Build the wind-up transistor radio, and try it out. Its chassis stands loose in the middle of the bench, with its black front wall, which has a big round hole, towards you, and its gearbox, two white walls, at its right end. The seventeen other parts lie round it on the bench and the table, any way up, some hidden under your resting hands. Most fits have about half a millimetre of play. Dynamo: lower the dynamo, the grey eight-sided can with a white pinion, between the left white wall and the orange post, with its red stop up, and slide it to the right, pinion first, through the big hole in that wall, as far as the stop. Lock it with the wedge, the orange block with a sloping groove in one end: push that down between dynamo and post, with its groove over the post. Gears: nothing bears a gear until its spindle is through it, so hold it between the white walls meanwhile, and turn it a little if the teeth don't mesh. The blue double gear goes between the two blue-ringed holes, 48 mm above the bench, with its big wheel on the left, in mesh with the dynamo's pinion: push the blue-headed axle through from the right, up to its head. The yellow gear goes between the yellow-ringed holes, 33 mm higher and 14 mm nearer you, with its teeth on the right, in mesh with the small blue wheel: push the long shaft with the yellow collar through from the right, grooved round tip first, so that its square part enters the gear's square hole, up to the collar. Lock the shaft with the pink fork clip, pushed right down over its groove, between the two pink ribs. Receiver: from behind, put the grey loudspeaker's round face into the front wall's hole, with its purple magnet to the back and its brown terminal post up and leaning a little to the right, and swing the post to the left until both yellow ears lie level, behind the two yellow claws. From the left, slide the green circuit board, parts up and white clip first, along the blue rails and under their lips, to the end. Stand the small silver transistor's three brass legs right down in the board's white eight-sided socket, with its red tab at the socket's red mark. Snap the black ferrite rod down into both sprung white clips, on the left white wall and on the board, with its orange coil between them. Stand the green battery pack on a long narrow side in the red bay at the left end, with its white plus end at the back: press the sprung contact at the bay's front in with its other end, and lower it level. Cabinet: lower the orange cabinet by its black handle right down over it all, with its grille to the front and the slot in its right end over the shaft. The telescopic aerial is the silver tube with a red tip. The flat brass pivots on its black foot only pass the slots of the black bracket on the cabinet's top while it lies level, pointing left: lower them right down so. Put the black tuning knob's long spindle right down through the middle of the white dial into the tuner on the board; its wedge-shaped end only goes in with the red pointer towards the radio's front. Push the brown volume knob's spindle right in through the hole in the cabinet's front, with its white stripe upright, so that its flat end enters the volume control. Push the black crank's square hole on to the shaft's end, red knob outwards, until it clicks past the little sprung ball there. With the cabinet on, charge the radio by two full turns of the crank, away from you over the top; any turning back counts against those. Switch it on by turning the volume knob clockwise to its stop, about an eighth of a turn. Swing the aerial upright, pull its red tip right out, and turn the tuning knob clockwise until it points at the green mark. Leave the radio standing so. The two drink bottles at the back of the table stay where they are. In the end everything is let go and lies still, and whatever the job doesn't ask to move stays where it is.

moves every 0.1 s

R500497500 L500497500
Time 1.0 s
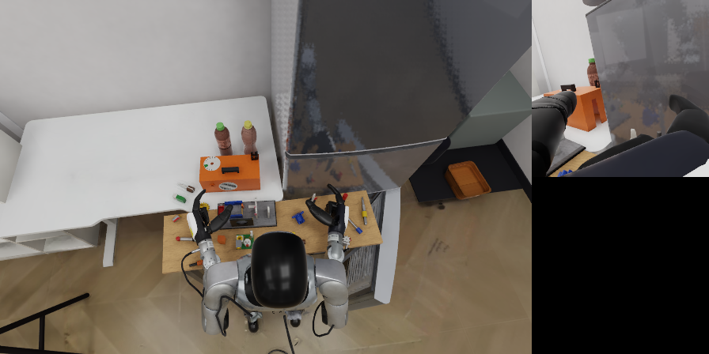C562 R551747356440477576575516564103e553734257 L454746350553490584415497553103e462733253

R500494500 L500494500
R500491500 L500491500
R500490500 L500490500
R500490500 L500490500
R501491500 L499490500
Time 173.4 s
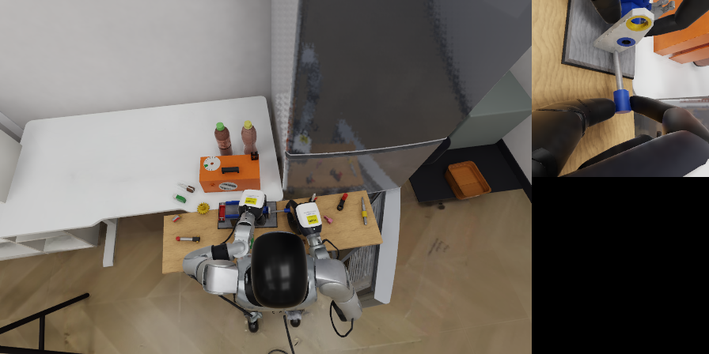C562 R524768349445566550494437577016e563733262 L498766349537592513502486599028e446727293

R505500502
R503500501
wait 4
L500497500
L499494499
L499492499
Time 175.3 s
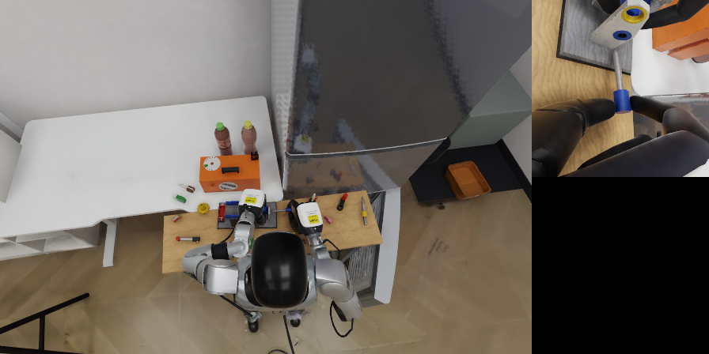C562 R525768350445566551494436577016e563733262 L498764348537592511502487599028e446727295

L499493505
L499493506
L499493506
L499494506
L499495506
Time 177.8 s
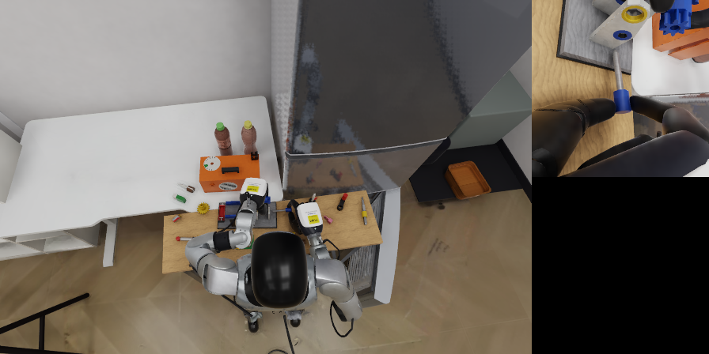C562 R525768350445566551494436577016e563733262 L500754355537592512502486599028e448723303

hold
hold
hold
R500498500
R500497499499500500490
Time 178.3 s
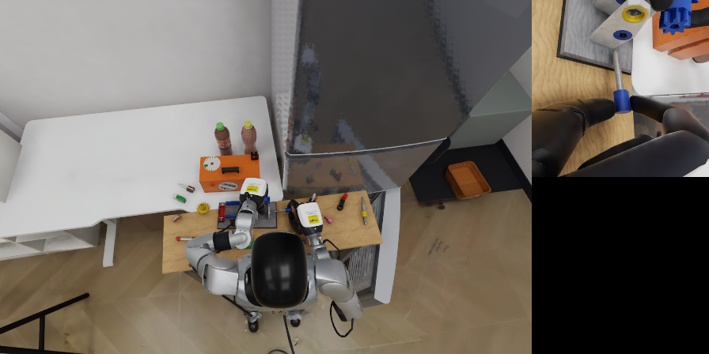C562 R525768349446567551494437577016e563733262 L500754355537592512502486599028e448723302

R500495498498500500490
R500493499
R500493498498501500490
R501493497497501500490
R501493496497500500490
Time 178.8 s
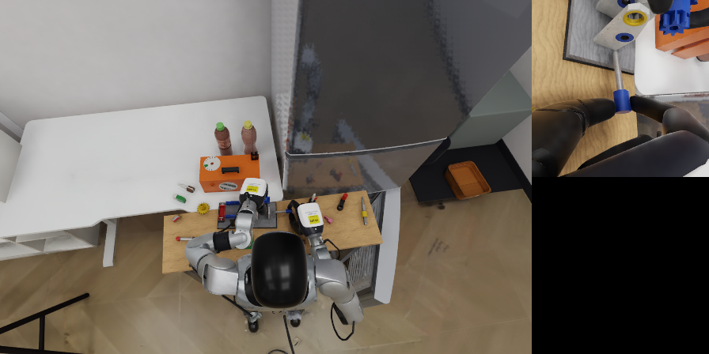C562 R525767348446569548495440580016e563732260 L500754355537592512502486599028e448723302

R501492496497500500490
R501493495497500500490
R501492494496501500490
R502492494496501499490
R502492493496501499490
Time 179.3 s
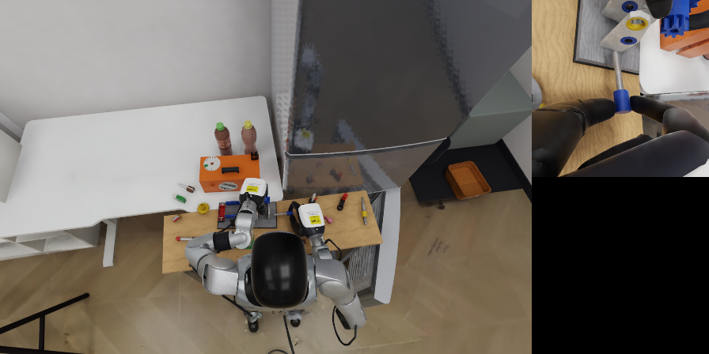C562 R526765345447572544495445584016e564730257 L500754355537592512502486599028e448723302

R502492492495500499490
R502492491495500499490
R503492491494500499490
R503492491494501499490
R503493491492501499490
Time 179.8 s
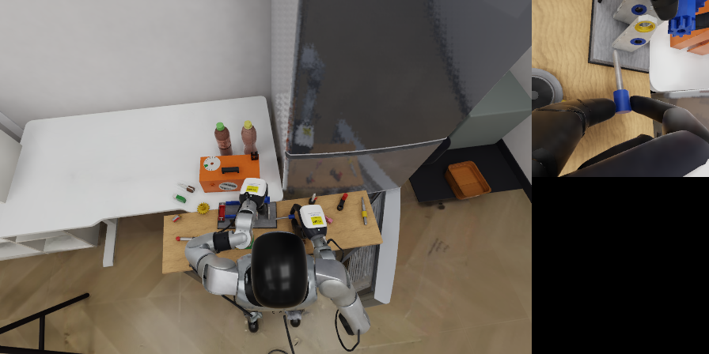C562 R527763340448577537495454589016e565727254 L500754355537592512502486599028e448723302

R504493491492501499490
R505494491490501499490
R505495491489502499490
R506497495488502498490
R506498497487502498490
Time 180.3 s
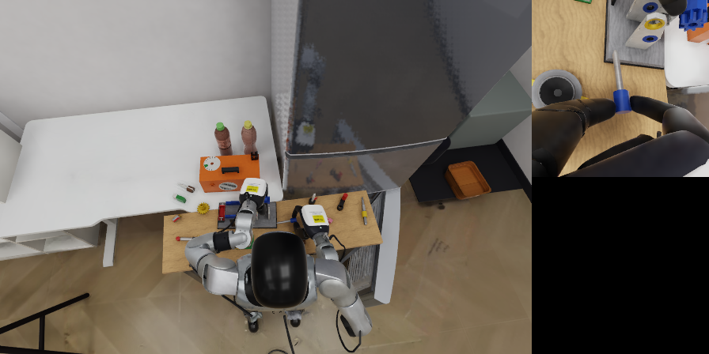C562 R529761337450583524495469595016e566727254 L500754355537592512502486599028e448723302

R507501502486502497490
R507502505486503497490
R506505511485503497490
R504508514484503497490
R502512518484503497490
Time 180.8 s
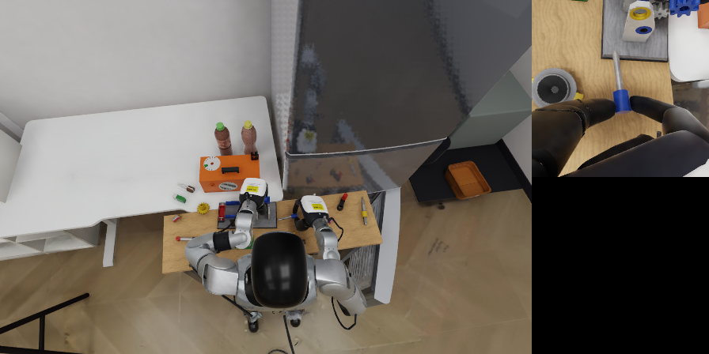C562 R530761341453588510496487599016e566732266 L500754355537592512502486599028e448723302

R502515517484504497490e490512543
R503513512488503498490e491508530
R501510510491502498490
R502507510493502498490
R500504512494502498490
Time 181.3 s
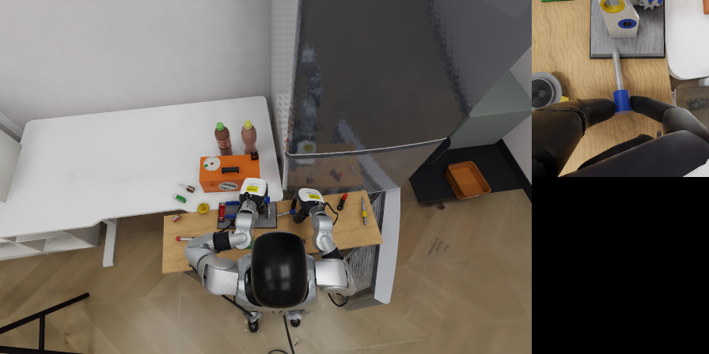C562 R528765348455589496498503600016e563736280 L500754355537592512502486599028e448723302

R500504507496502498490
R498503505496501498490
R497502505496501499490
R496500506497501499490
R497502502498500499490
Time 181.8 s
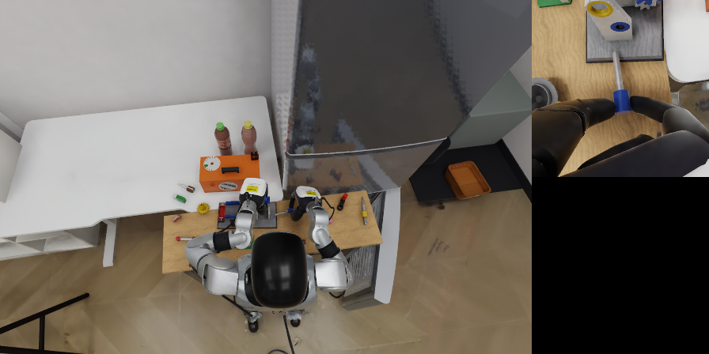C562 R526766350455589490499510599016e561736286 L500754355537592512502486599028e448723302

R498502498499500499490
R499501498
hold
R500497502
R500497503
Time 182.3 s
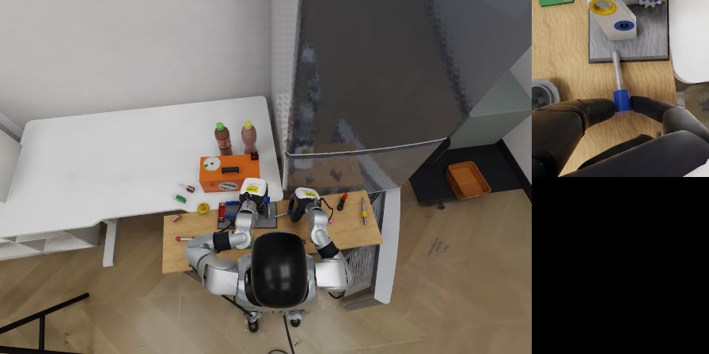C562 R526767349456589489499512599016e560736286 L500754355537592512502486599028e448723302

R500497503
R500497502
R500498502
R499498502
hold
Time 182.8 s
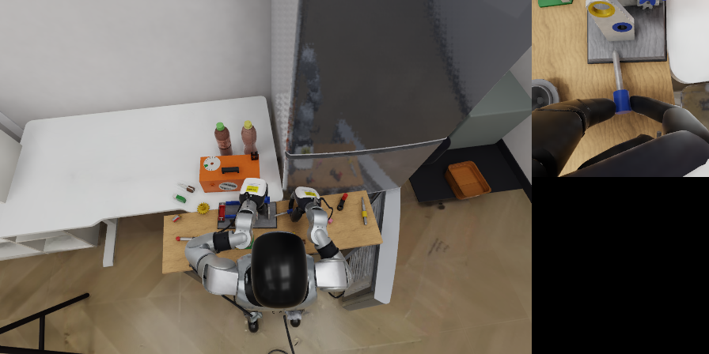C562 R526767349456589490499511599016e560736286 L500754355537592512502486599028e448723302

hold
hold
hold
L501499500500501498490
L503497500500502498490
L508493501500504496490
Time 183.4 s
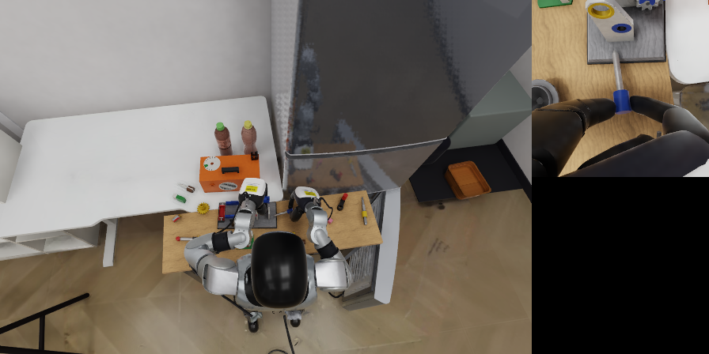C562 R526766349456589490499511599016e560736286 L500754355538592512502486599028e448723302

L513490500500505496490
L518485502500504496490
L522482502500504496490
L509490501496500498490
L493500501493497500490
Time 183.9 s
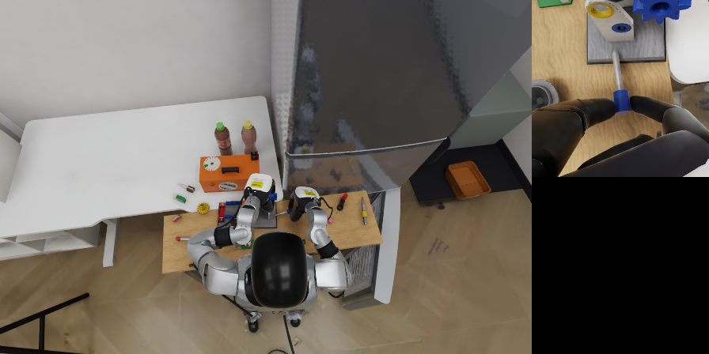C562 R526767349456589490499511599016e560736286 L506748355543590509506487599028e450722306

L489504501494496501490
L490506500495497501490
L492507499496498502490
L492507499496497502490
L492508499496497502490
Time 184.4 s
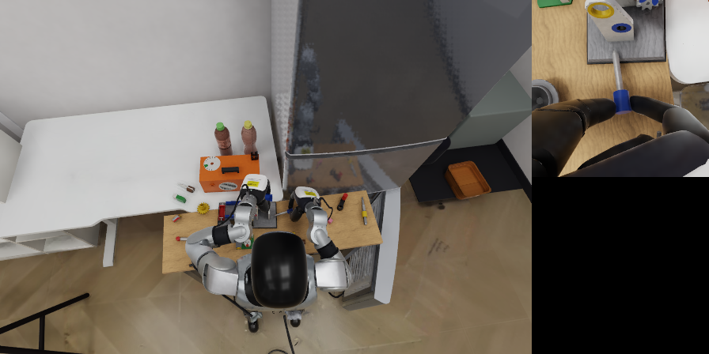C562 R526767349456589490499511599016e560736286 L502750355542591505502494600028e448720306

L492508499496498501490
L495505500497499501490
L496506499496498501490
L497507499496497502490
L497506498496498502490
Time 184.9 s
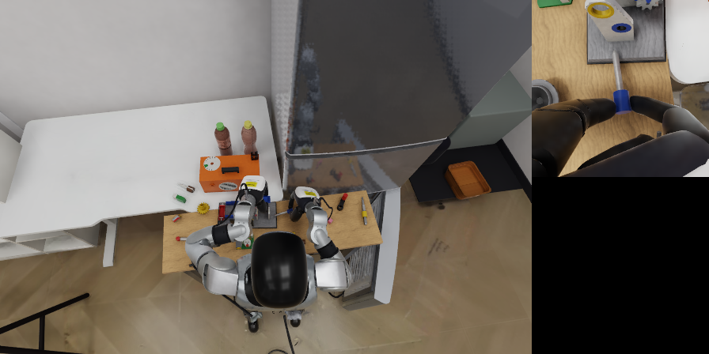C562 R526767349456589490499511599016e560736286 L500752354541591501499499600028e448720306

L498504499
L498501501e501503498
L499501502
L499499503
L498499503
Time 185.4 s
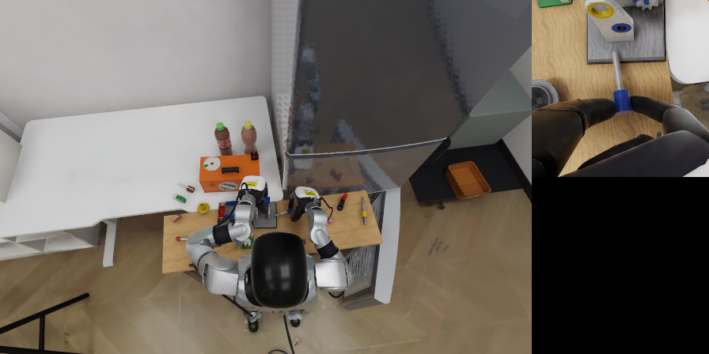C562 R526767349456589490499511599016e560736286 L500753354540592500499500600028e449721306

hold
hold
hold
hold
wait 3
L500506499
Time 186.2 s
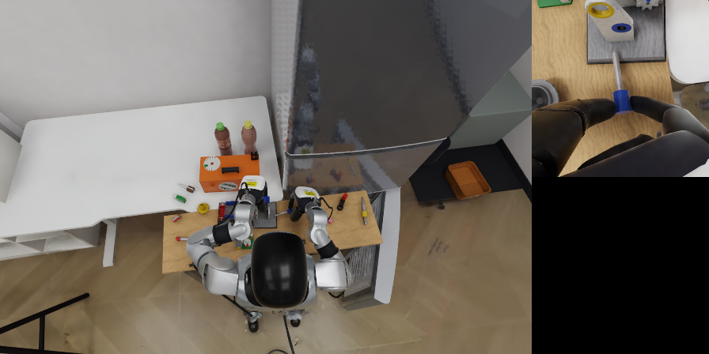C562 R526767349456589490499511599016e560736286 L500753354539592500499500600028e449721306

L499509498501499500490
L499510499
L499508500
L500506500
L500506500
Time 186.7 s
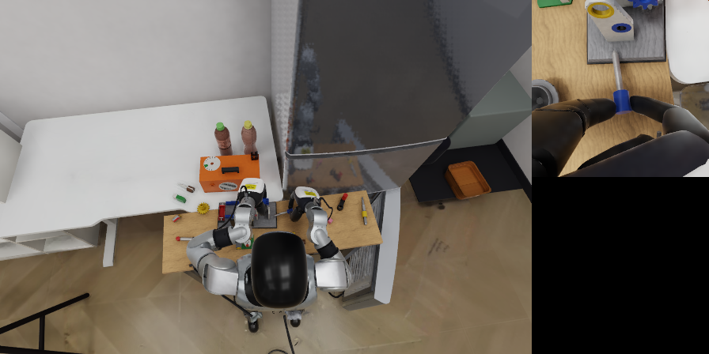C562 R526767349456589490499511599016e560736286 L499756354539592502497499600028e449723303

L500507500
L500508499
L500505499
L501502499
L501501499
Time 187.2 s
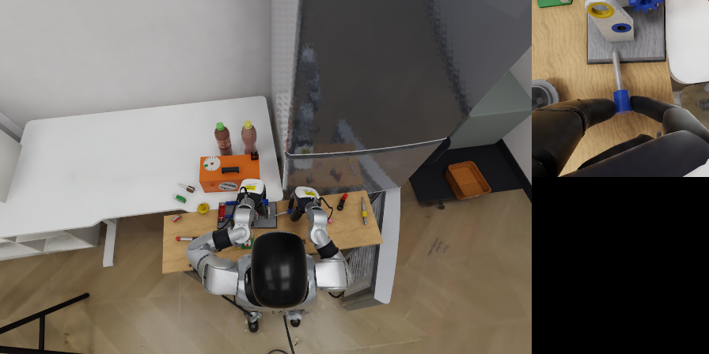C562 R526767349456589490499511599016e560736286 L498758354539592502497499600028e449724302

hold
hold
hold
hold
hold
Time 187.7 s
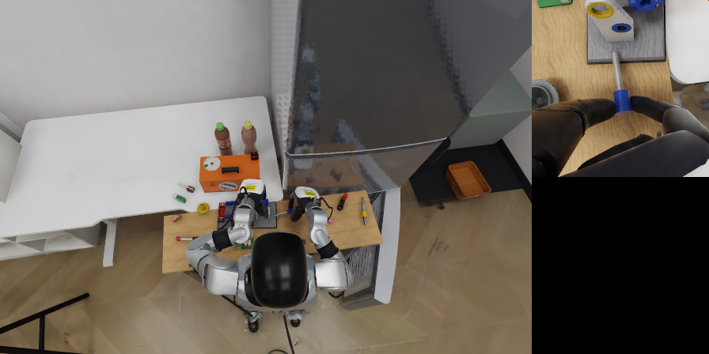C562 R526767349456589490499511599016e560736286 L498758354539592502498499600028e449724302

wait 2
L499501498501500501490
L497502496
L497503494
L499502494
L499501497
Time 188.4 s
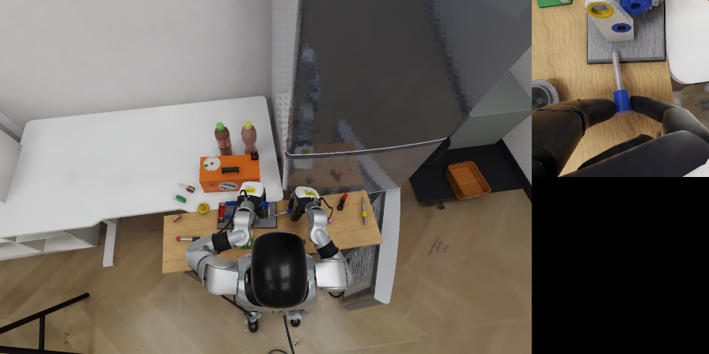C562 R526767349456589490499511599016e560736286 L498760352539592501498499600028e448725300

L499502497
L500503496
L500503496
L500503496
L500503495
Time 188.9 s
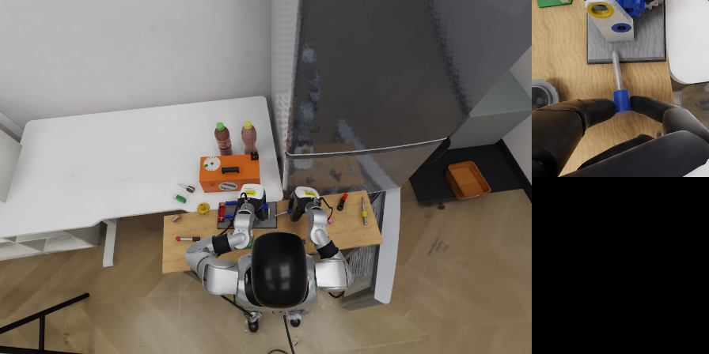C562 R526767349456589490499511599016e560736286 L498761350539592502498499600028e448726299

L500502496
L500502497
L499502497
L499502498
L499501498
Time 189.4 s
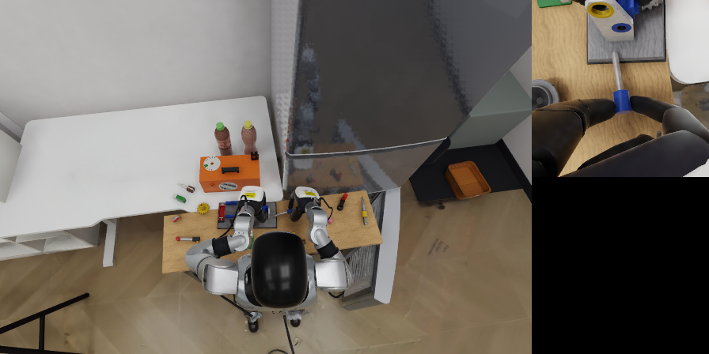C562 R526767349456589490499511599016e560736286 L498762349539592502498499600028e448726297

hold
hold
L499502498
L500504495501500501490
L500504496
L500505497
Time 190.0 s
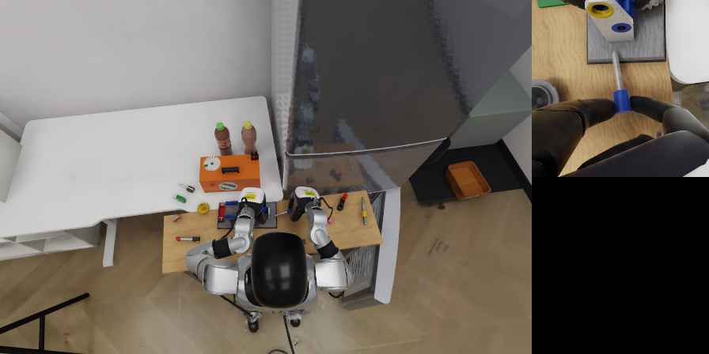C562 R526767349456589490499511599016e560736286 L498764348538592503498498600029e448727296

L500506499
L500507500
L499507501
L499505500
L499503500
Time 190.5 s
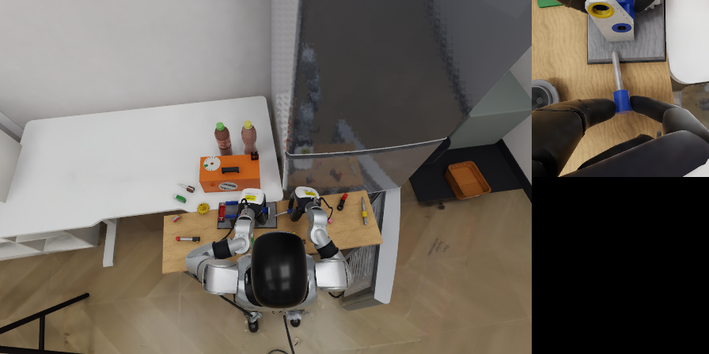C562 R526767349456589490499511599016e560736286 L498765348539592503498497600029e448728295

L500500500
hold
hold
hold
hold
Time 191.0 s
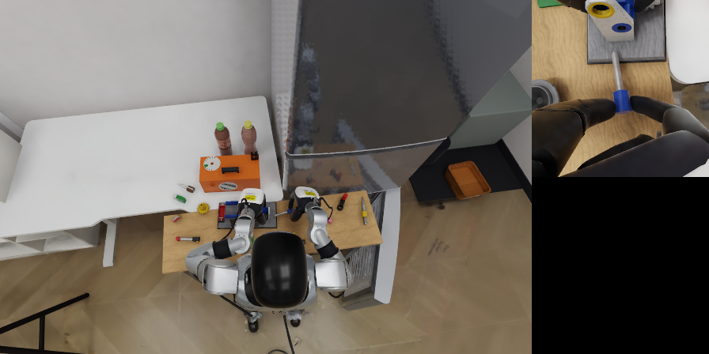C562 R526767349456589490499511599016e560736286 L498765348538592503498498600029e448728295

L500502500
L500504500
L500503500
L500500500
L500500500
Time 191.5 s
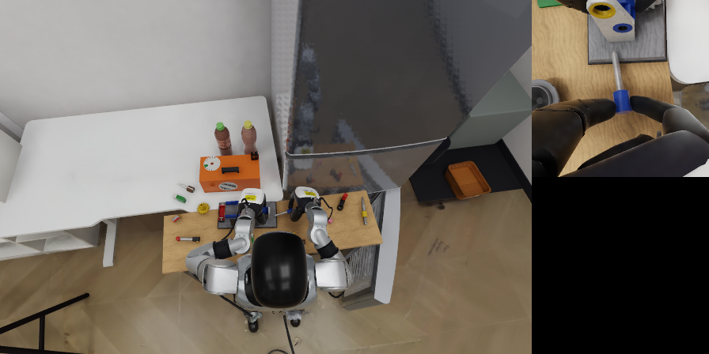C562 R526767349456589490499511599016e560736286 L498765348538592504498497600029e448728295

hold
hold
hold
L500500501497500500490
L500501501493500500490
L499501501493499499490
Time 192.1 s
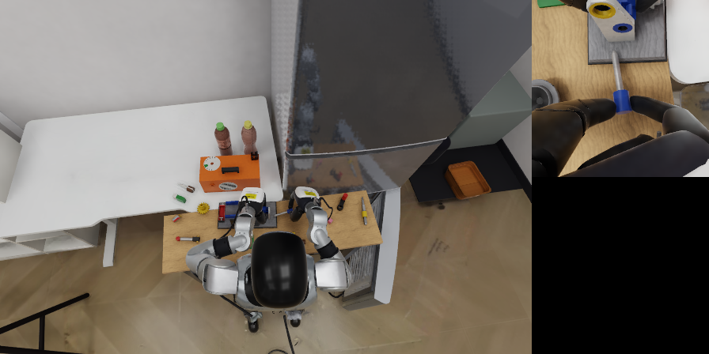C562 R526767349456589490499511599016e560736286 L498765349538592500498501600029e448727297

L499503500495499499490
L500503499502500499490
L500503498506500500490
L500501498510500500490
L501499499512500500490
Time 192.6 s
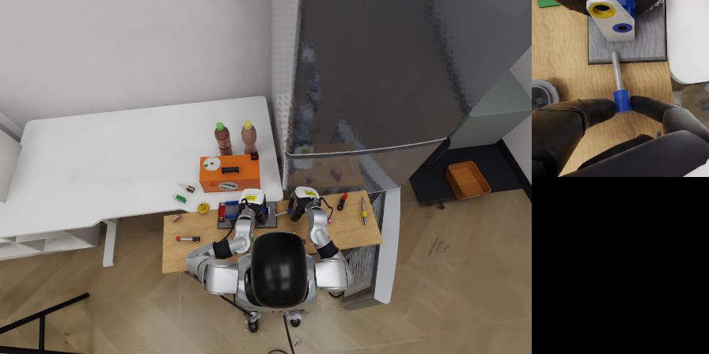C562 R526767349456589490499511599016e560736286 L498766348538592504498496600029e448728295

L501498500509500500490
L500498501505500500490
L500497502498500500490
L499497503494500499490
L499499501494499499490
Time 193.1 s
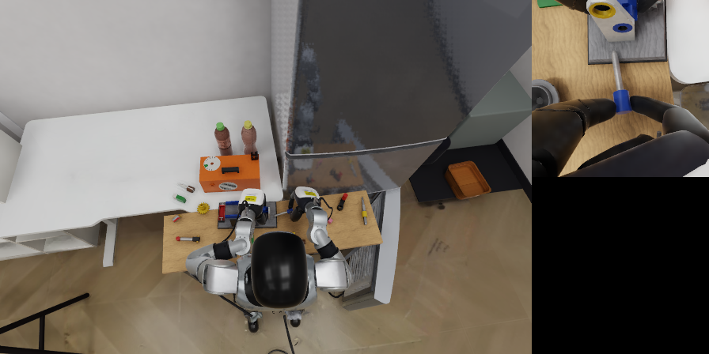C562 R526767349456589490499511599016e560736286 L498766349538592506498494600029e448728294

L500502498496500499490
L500502498
hold
hold
hold
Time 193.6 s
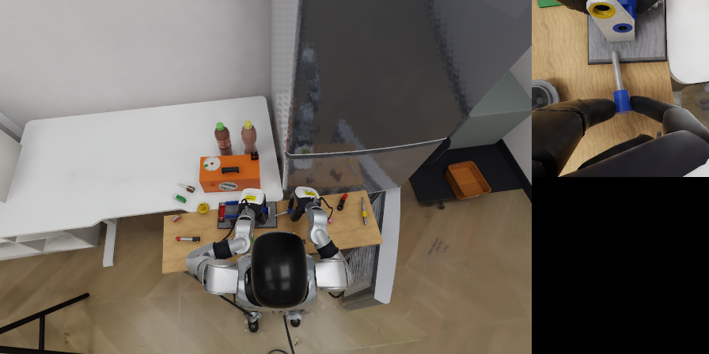C562 R526767349456589490499511599016e560736286 L498766348538592504498497600029e448728295

hold
hold
hold
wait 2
R499500500499501506490
R499500500499502511490
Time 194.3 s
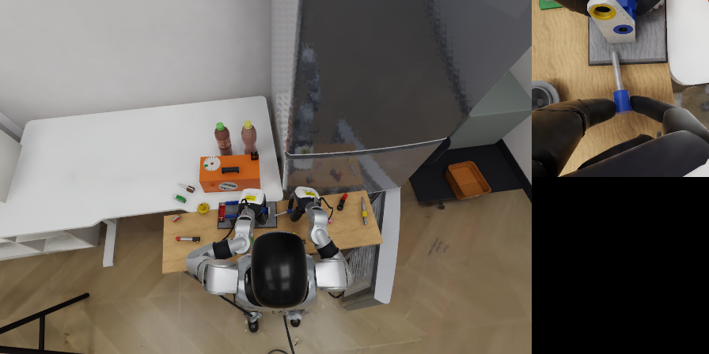C562 R526767349453588489499512599016e560736286 L498766348539592504498497600029e448728295

R499500501499504514490
R499499502499505515490
R498499501499504515490
R497499501499504516490
R497498501499504516490
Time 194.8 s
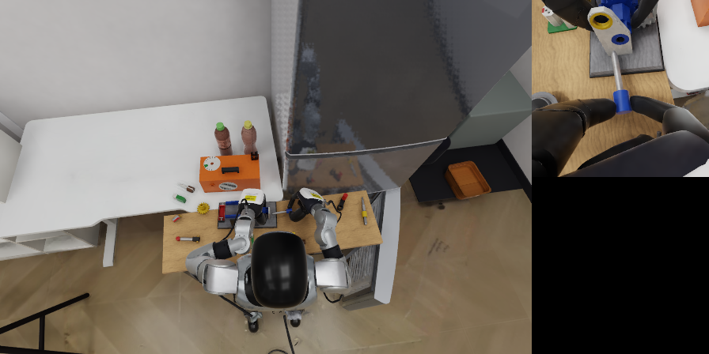C562 R525767349435575491503514599016e560737282 L498766348539592504498497600029e448728295

R496498501499504516490
R495498501499503512490
R493499500499502509490
R496499500500501504490
R500500501500501501490
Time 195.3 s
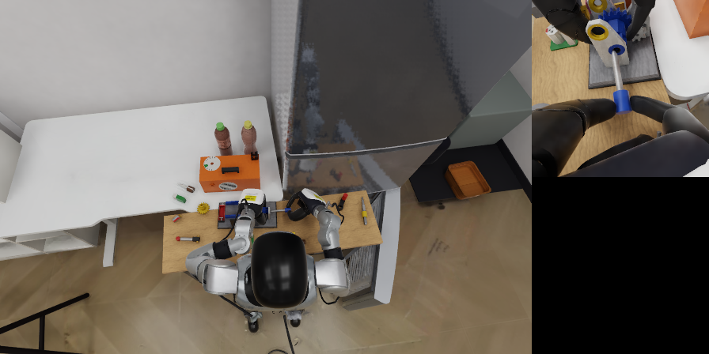C562 R524767350426567493505516599016e559737280 L498766348539592504498497600029e448728295

hold
hold
hold
hold
R499501499499503500490
R499503498498505498490
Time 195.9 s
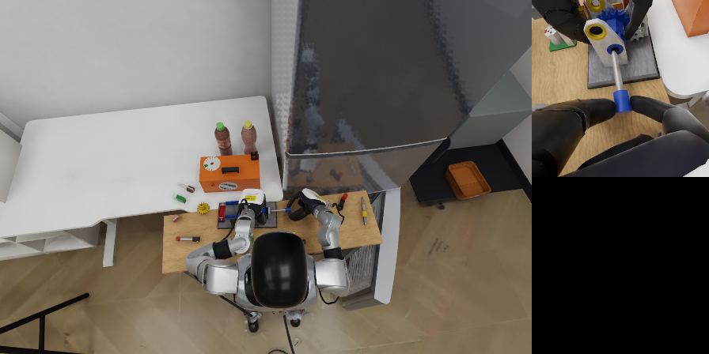C562 R524767350426567494507516598016e559737280 L498766348539592504498497600029e448728295

R498502498498504498490
R497500498
R495500498
R494499499
R494498500
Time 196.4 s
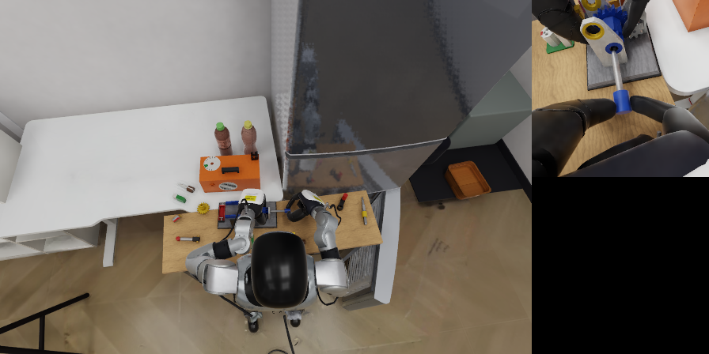C562 R523768350427568495511519598016e557738280 L498766348539592504498497600029e448728295

R494498500
R493498500
R493498500
R492498500
R500500500500500500490
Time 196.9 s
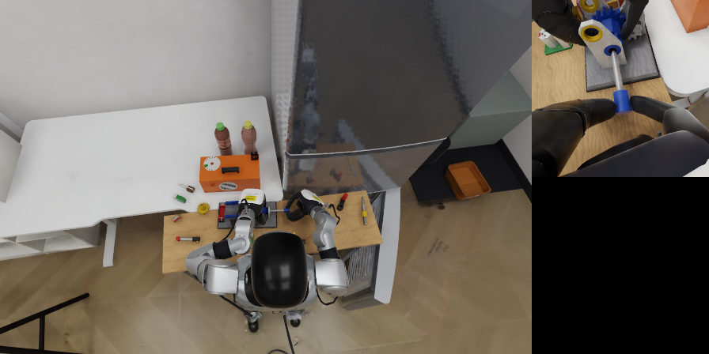C562 R523768350427568496512518598016e556738280 L498766348539592504498497600029e448728295

R500500500
R498499500
hold
hold
R500499499496500499490
R502498499493500497490
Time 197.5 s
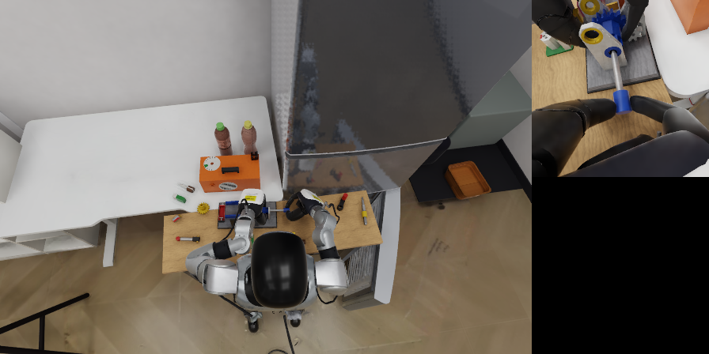C562 R523767350427568494512520597016e556738281 L498766348539592504498497600029e448728295

R503498498493500497490
R501499496495500498490
R501500496
R500499499
hold
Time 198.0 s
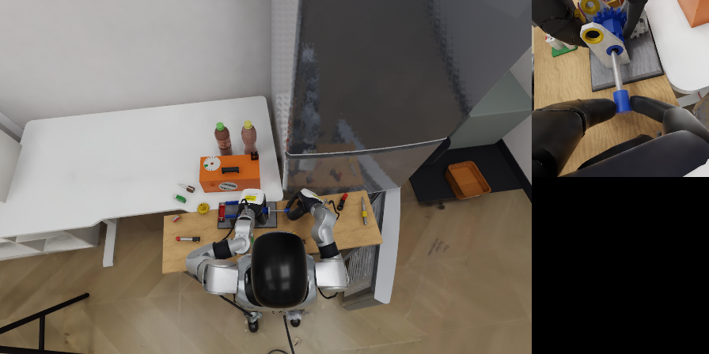C562 R523767350428569491512526596016e557737284 L498766348539592504498497600029e448728295

hold
hold
hold
R498499500
R497499500
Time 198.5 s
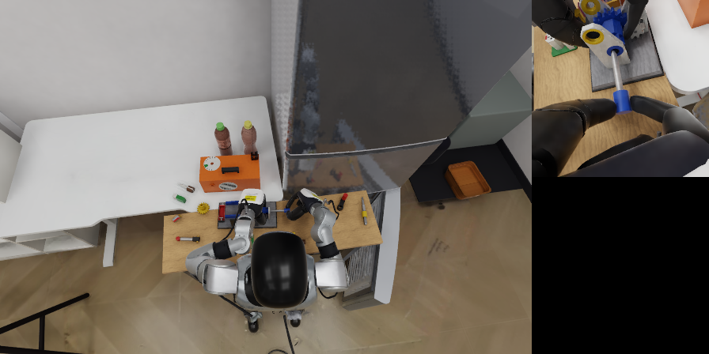C562 R523766349429570491512525596016e557737285 L498766348539592504498497600029e448728295

R497499500
R497499500
R497500500
R496500500
R496499500501500499490
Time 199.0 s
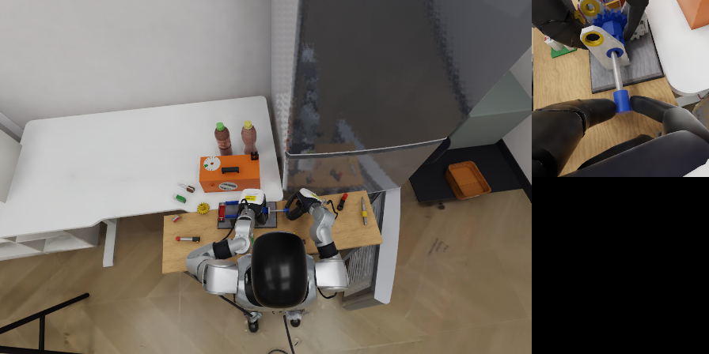C562 R522766350429570491513525596016e557737285 L498766348539592504498497600029e448728295

R496500500
R496499500
R497500500
R497500500
R498500500
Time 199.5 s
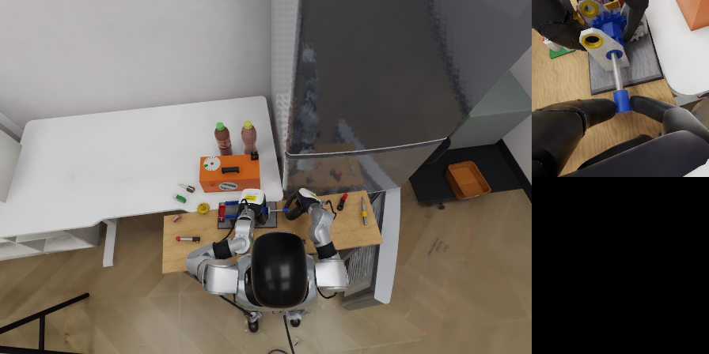C562 R522766350430571492513524596016e556738285 L498766348539592504498497600029e448728295

R498500499
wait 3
R497501500500499502490
R495502500499499503490
R495503500
R496503500
R497502500
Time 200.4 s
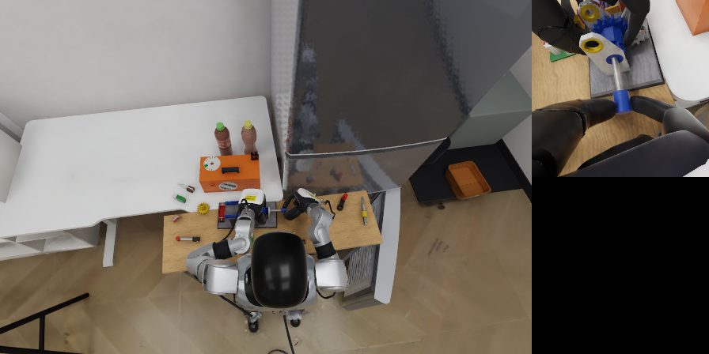C562 R520767350428569491512524596016e555738285 L498766348539592504498497600029e448728295

hold
hold
hold
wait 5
R498500500
R495500500
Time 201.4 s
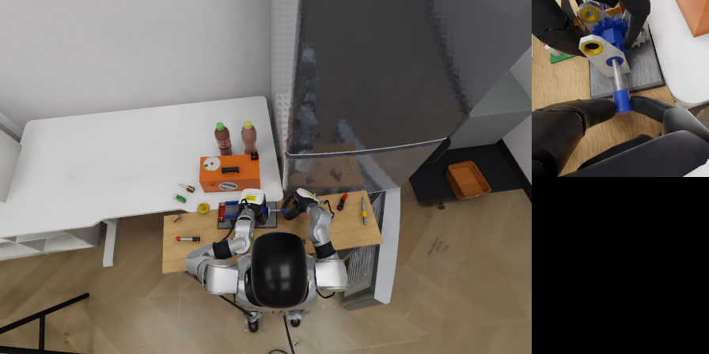C562 R519767350428569491512525596016e555738285 L498766348539592504498497600029e448728295

R494501499
R494501499
R493500500
R494500500
R493500500
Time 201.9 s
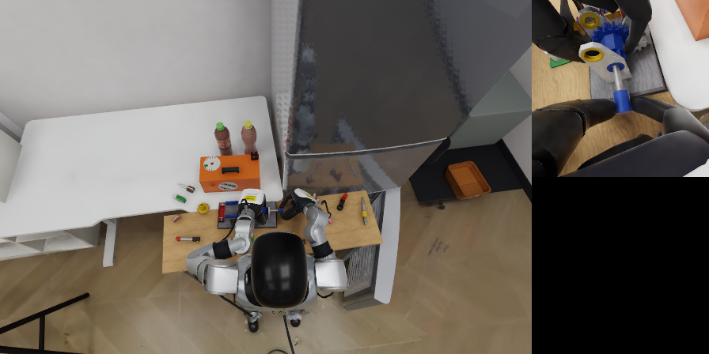C562 R517767350428569491512525596016e553738286 L498766348539592504498497600029e448728295

R492500500
R500500500
R500500500
hold
hold
